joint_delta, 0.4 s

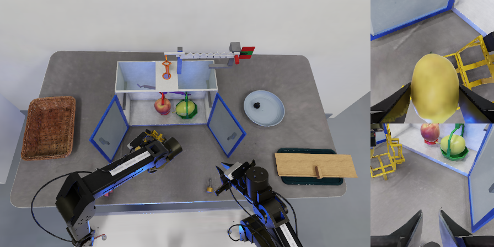R joints 19 32 33 -36 -11 -10, 214 -192 182, 66 46 -59, 57 -82 0, 19. L joints -51 107 83 -65 -34 -96, 293 89 108, 41 34 -85, 70 -72 5, 51. Camera 7 -18 1002, 42 -6 -91, -3 -100 5

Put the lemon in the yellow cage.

R500500500500500500501 L501521506516484492489
